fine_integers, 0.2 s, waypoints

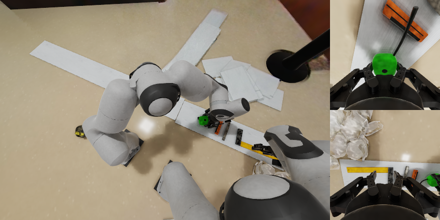R 395 -516 165, 1 0 -100, -18 98 0, 55. L 437 -192 36, -16 22 -96, -82 -58 0, 69. Camera 113 -41 830, 28 18 -94, 54 -84 0
39477,-51570,16475,-2872,31231,1,5516,43670,-19224,3604,-26581,13751,3666,6882

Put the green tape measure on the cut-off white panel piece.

39469,-51589,16483,-2879,31248,28,5533,43586,-18948,3714,-26574,13771,3763,2890
